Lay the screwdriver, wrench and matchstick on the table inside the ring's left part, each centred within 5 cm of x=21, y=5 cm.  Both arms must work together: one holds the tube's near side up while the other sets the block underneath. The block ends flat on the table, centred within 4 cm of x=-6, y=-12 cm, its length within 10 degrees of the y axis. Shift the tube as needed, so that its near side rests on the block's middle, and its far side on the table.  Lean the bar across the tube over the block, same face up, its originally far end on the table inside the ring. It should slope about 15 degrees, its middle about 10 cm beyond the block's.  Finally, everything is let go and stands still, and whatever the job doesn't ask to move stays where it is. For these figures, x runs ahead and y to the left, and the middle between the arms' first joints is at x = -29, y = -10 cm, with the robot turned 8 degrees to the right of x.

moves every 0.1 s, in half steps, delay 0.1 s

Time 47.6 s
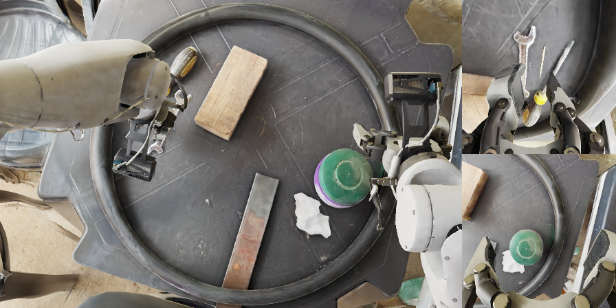C578 R560718304498581558600499505113e592702207 L460763316499600499402499519028e419640285

R450506446455482489494 L446472423501450498509
R447502449457484490490 L460472416501448498513
R434504449456486491493e486368557 L475474411499448497509
R425510445460492493489 L490474404499450497513
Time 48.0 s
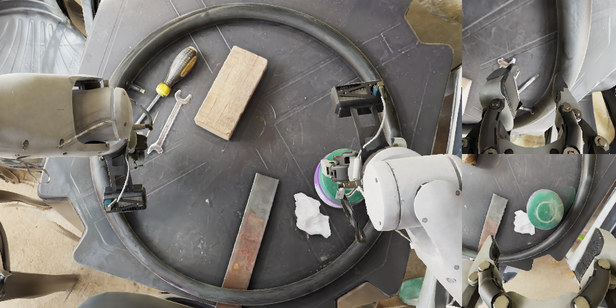C578 R546722291495597526598500517102e597675216 L450758300500600500402500480044e404635281

R420516445462496494492 L499474403501452498509
R412530440465504497488 L509478400500458500511
R412538440471512497491 L513484402500464500507e506480491
R416552439479518498488 L510506420500476500506
